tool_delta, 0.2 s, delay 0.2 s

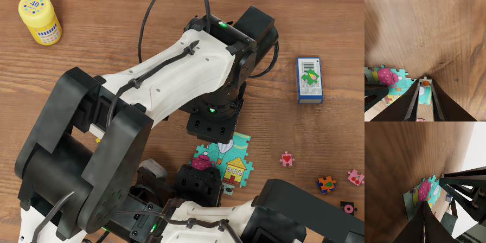R 1 838 274, 32 58 75, 18 -81 56, 0. L 8 834 347, -3 100 -2, 29 3 96, 19. Camera 850, -5 92 40, 100 5 0

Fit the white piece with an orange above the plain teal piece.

R492472506512499496500 L500500498499500501495
